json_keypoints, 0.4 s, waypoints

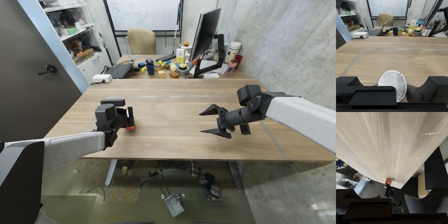R 385 -115 165, 27 62 -74, -95 4 -31, 74. L 482 261 71, 91 2 -40, 3 -100 0, 64. Camera 85 24 544, 69 2 -72, 1 -100 -1
{"right": {"points": [352.6, -189.9, 253.2, 429.6, -117.5, 179.5, 340.4, -113.4, 150.2]}, "left": {"points": [372.4, 258.0, 119.4, 483.2, 218.7, 71.0, 481.1, 302.6, 70.7]}}

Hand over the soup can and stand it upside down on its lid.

{"right": {"points": [352.6, -189.8, 253.2, 429.5, -117.3, 179.6, 340.6, -113.2, 150.4]}, "left": {"points": [372.7, 258.0, 118.2, 483.3, 219.3, 69.5, 481.2, 302.0, 69.3]}}
